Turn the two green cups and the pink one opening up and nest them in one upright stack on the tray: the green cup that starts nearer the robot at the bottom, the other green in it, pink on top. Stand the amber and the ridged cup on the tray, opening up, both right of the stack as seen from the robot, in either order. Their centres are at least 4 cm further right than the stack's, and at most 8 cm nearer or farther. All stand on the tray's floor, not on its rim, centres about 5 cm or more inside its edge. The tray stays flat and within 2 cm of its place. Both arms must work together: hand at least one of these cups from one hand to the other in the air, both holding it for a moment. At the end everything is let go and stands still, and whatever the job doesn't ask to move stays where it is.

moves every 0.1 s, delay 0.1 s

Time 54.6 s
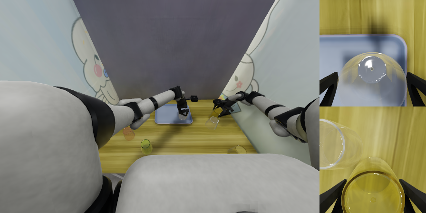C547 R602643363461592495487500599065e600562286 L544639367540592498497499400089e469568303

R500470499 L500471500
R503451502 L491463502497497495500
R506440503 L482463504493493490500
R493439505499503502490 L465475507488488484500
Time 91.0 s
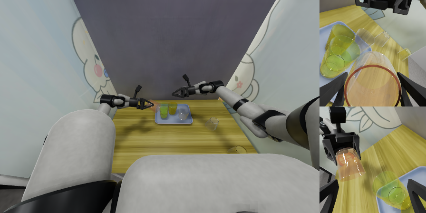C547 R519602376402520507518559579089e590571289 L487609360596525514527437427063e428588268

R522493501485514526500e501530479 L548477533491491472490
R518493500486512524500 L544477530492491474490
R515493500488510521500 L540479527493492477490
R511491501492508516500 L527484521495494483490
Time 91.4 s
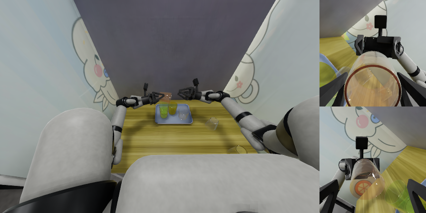C547 R529600377404490525508577563089e591581282 L505602372596491526509421440063e446597276

R507492500494505512500 L519488515497496488490
R502495499497502507500 L508491509499497494490
R501496499499501503500 L501495505
R499495500 L499496502
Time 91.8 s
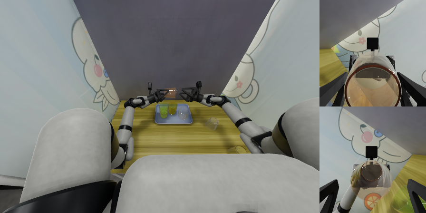C547 R532599378408480533502582557089e590585279 L512599377593479531500417445063e455599278

R500494500 L499496502
R500495500 L499496502
R500495500 L499496502
R500497500 L500497501
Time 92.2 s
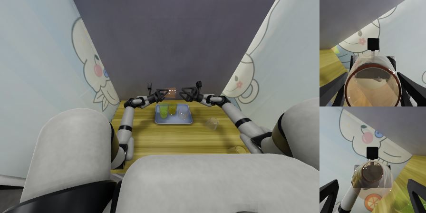C547 R532598378408479533501582557089e590586279 L512599377593479531500417444063e455599278

R500498500 L500498501
R500498500
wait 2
R489499500
R477500499
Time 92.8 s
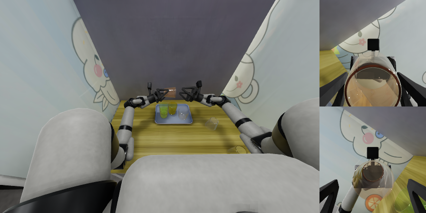C547 R531598378408479533501582557089e590586279 L512599377593479531500417444063e455599278

R473500499
R474501498
R481501499
R484500500
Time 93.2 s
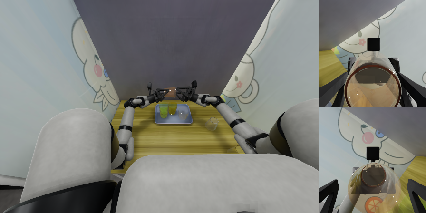C547 R523597378408478533501582557089e587588279 L512599377593479531500417444063e455599278

R490501500
R493502500
R497502500
R498502500
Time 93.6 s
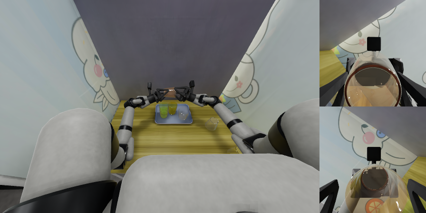C547 R520597378408478533500582557089e585589279 L512599377593479531500417444063e455599278

R498502500500500500460
R498502500500500500460
R498502499500500500460
R498501498500499500460
